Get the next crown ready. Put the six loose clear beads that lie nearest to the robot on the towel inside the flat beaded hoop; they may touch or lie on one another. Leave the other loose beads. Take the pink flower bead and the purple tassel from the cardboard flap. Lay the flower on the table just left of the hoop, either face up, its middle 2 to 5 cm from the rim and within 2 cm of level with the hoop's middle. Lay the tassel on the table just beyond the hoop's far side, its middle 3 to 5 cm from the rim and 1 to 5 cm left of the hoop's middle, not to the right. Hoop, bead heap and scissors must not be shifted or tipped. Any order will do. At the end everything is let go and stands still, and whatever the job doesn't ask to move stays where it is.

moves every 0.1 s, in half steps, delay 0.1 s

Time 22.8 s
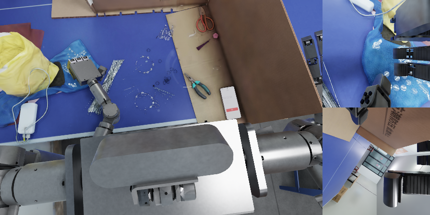C580 R617646314489534593503594466124e650654206 L401728329474595486417485554021e423690221

L494504499
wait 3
L500500502
L500500504
L501500506502498500500
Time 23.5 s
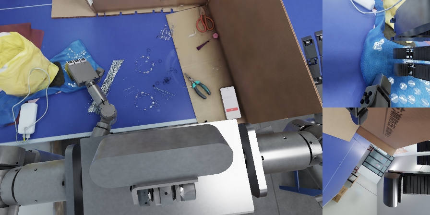C580 R617646314489534593503594466124e650654206 L400728329474595486417485553020e421691221

L502500504
L500498502500500502495
L500500500500500500495
hold
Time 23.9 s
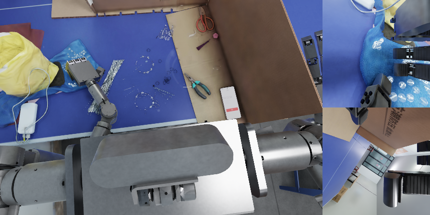C580 R617646314489534593503594466124e650654206 L400728330474595486417485553017e421691222

hold
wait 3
L500502500
L500504500
L500506500
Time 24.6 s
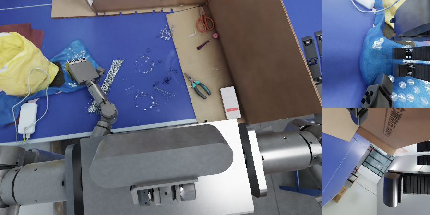C580 R617646314489534593503594466124e650654206 L400729330474596486416485553015e421691222

L500504500
L500504500
L500504500
L500500500
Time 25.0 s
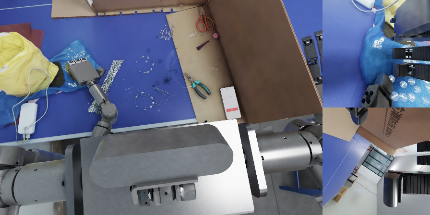C580 R617646314489534593503594466124e650654206 L400729330473595487417484553015e421691222

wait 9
L502504498
L504510497
L502506498500500500492
L500502500500500500493
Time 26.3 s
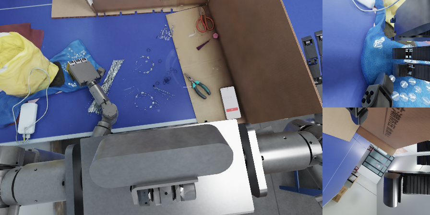C580 R617646314489534593503594466124e650654206 L401729330473595487416484552012e421691222

hold
hold
hold
hold
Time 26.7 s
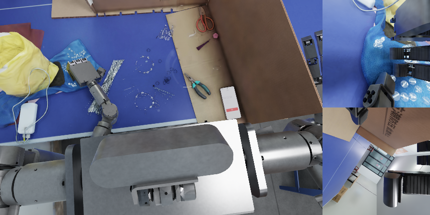C580 R617646314489534593503594466124e650654206 L401730330473595487416484552008e421691222

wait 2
L502488500
L500476500
L500462500
L502450500
L502448500
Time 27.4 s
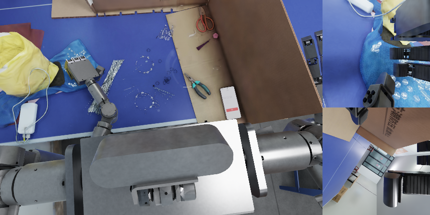C580 R617646314489534593503594466124e650654206 L401723330473595487417484553008e423690221

L502448500
L502472500
L500494500
L500500498
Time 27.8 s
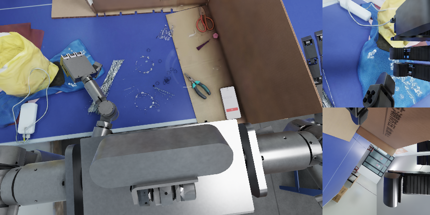C580 R617646314489534593503594466124e650654206 L401715330473596487417484553008e426689220

hold
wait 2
L507502507500504500500e498500502
L527510523496514498500e493502509
L555516543495526493500e484504518
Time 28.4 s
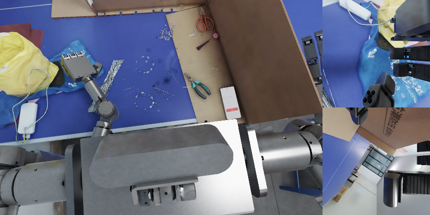C580 R617646314489534593503594466124e650654206 L402716331474596487418485555008e426689220

L586520559495538491500e477506525
L609522567495550491500e472506533
L629520568495560491500e465506540
L642518561495564493500e462504548
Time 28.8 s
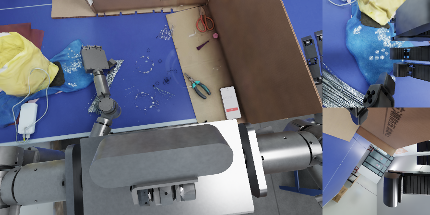C580 R617646314489534593503594466124e650654206 L423721344476596491439492579008e421690226

L647512550497568494500e460502552
L645506535501570494500e455498553
L637502520505568495500e453494555
L620496506506564497500e455490555
